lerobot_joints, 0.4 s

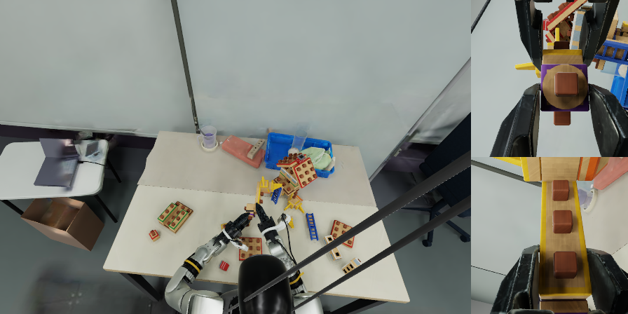R joints -16 -9 19 -26 82 3 -31, 355 -28 193, 93 36 2, 14 -31 -94, 31. L joints -24 38 -34 0 45 -19 22, 326 11 175, 59 -73 34, 14 -32 -94, 31. Camera -103 78 1016, 66 -1 -75, 2 -100 3
{"right_j1.pos": -16.0, "right_j2.pos": -8.7, "right_j3.pos": 19.0, "right_j4.pos": -26.2, "right_j5.pos": 81.8, "right_j6.pos": 2.6, "right_j7.pos": -31.2, "right_grip.pos": 38, "left_j1.pos": -23.6, "left_j2.pos": 38.0, "left_j3.pos": -33.8, "left_j4.pos": 0.4, "left_j5.pos": 44.7, "left_j6.pos": -19.3, "left_j7.pos": 21.5, "left_grip.pos": 37}

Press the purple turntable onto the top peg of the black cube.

{"right_j1.pos": -15.5, "right_j2.pos": -8.8, "right_j3.pos": 19.6, "right_j4.pos": -26.2, "right_j5.pos": 81.9, "right_j6.pos": 2.8, "right_j7.pos": -30.3, "right_grip.pos": 0, "left_j1.pos": -27.1, "left_j2.pos": 37.6, "left_j3.pos": -33.7, "left_j4.pos": 7.8, "left_j5.pos": 44.3, "left_j6.pos": -25.3, "left_j7.pos": 25.5, "left_grip.pos": 0}
